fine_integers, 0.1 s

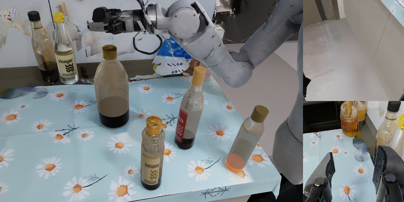R 647 -243 282, 97 -22 -11, -22 -98 -1, 50. L 356 451 180, 90 -36 -25, -37 -93 2, 121. Camera 633 402 546, -19 -74 -65, -98 20 6
64733,-24288,28226,22272,-2530,19911,5035,35575,45133,17957,22749,-4137,17475,12060

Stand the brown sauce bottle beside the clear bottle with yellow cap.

60488,-18900,28658,23600,87,20896,5132,35575,45133,17957,22749,-4136,17475,12060
